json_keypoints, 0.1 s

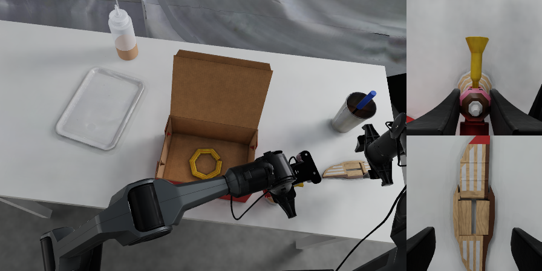R 348 -427 66, 3 -7 -100, -97 -24 -1, 70. L 236 -194 77, 14 -30 -94, -91 -41 0, 28. Camera -2 14 851, 42 2 -91, 14 -99 5
{"right": {"points": [344.6, -418.4, 185.2, 391.7, -415.8, 66.0, 304.0, -437.6, 65.1]}, "left": {"points": [219.3, -157.6, 190.3, 213.9, -203.3, 76.9, 257.5, -184.0, 77.1]}}

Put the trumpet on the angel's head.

{"right": {"points": [344.3, -418.3, 185.2, 391.8, -415.5, 66.0, 303.4, -437.8, 65.1]}, "left": {"points": [219.2, -158.4, 186.2, 226.6, -198.8, 73.0, 244.9, -190.8, 73.1]}}
